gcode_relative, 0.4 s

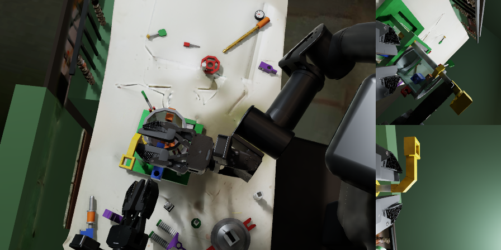R 466 -4 231, 100 -1 0, -1 -100 -1, 23. L 441 83 140, 0 -98 -17, -71 -12 69, 17. Camera 304 198 1105, 8 -29 -96, -97 -26 0

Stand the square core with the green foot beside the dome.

T1 G91 G1 X-8.2 Y-0.3 Z-0.1 A0.0 B0.0 C0.0 S23.3
T2 G91 G1 X-10.2 Y8.1 Z0.5 A0.9 B-3.9 C-3.6 S17.8
